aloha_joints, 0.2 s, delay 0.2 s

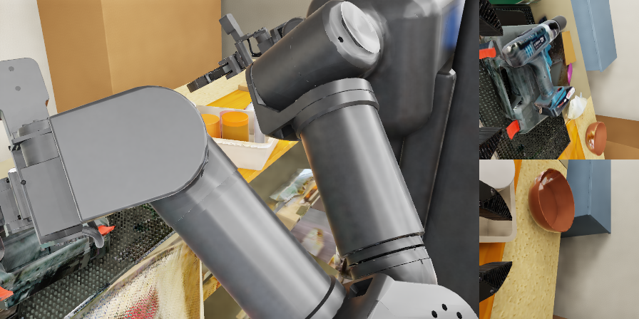R joints -21 -65 19 -104 -75 34 -7, 599 -339 387, 82 26 -50, 26 -96 -8, 53. L joints 36 28 77 -149 34 68 -62, 286 433 482, 77 -33 -55, -40 -92 -1, 105. Camera -201 722 804, 47 -76 -45, -85 -52 0
[0.625, 0.496, 1.347, -2.598, 0.600, 1.180, -1.084, 1.00, -0.367, -1.131, 0.326, -1.821, -1.304, 0.595, -0.130, 0.50]

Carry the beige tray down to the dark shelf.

[0.476, 0.501, 1.109, -2.558, 0.644, 1.145, -0.982, 1.00, -0.367, -1.131, 0.326, -1.821, -1.304, 0.595, -0.130, 0.50]
